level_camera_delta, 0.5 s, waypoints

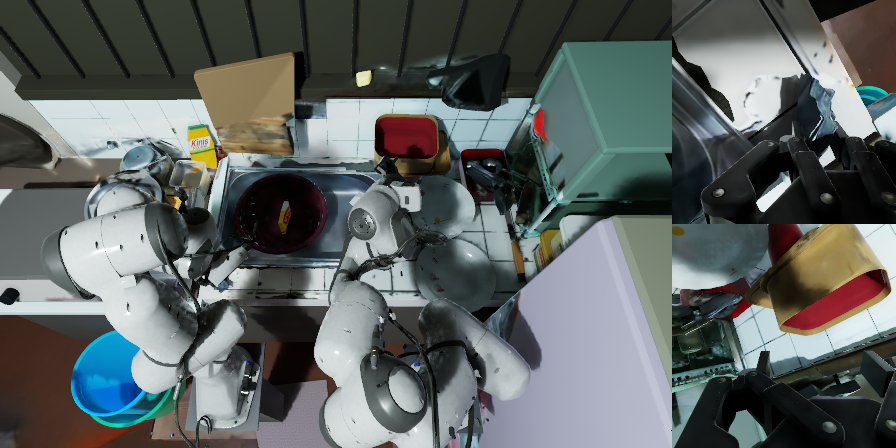R 187 950 681, 41 49 77, -72 -34 61, 87. L -405 1251 475, -10 99 -14, -59 -17 -79, 31. Camera 1369, -1 88 48, 100 1 0

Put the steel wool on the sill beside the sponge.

R500500500500500500501 L497500499500500500469
